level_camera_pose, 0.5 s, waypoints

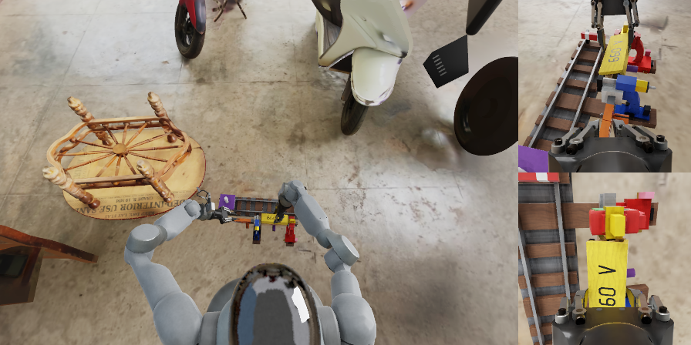R 72 1413 464, -27 95 -13, -6 -15 -99, 55. L -130 1390 462, 69 71 12, 17 0 -99, 18. Camera 1541, -1 88 47, 100 1 0
R518853366473595487494485401055 L467847365569571512517500401018

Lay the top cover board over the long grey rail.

R518853364474596487494485401015 L467847365569571512517500401017
